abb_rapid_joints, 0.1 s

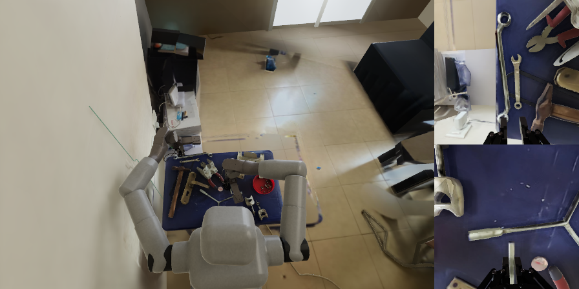R joints 95 16 -126 -84 -10 -36 53, 380 -63 44, -6 -2 -100, -20 98 -1, 7. L joints -92 27 111 -52 -30 20 -62, 604 207 126, 15 -16 -97, -99 -7 -14, 18. Camera -83 26 1348, 51 -2 -86, -6 -100 -2
T_ROB_R: MoveAbsJ [95.1,16.3,-125.6,-84.1,-9.7,-35.7,53.2], vmax, fine, tool0;
T_ROB_R: g_MoveTo 7.5;
T_ROB_L: MoveAbsJ [-92.4,27.2,111.2,-51.5,-30.0,19.9,-62.0], vmax, fine, tool0;
T_ROB_L: g_MoveTo 17.7;

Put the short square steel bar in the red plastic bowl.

T_ROB_R: MoveAbsJ [99.8,24.9,-126.2,-90.1,-4.4,-30.3,56.2], vmax, fine, tool0;
T_ROB_R: g_MoveTo 0.0;
T_ROB_L: g_MoveTo 17.3;
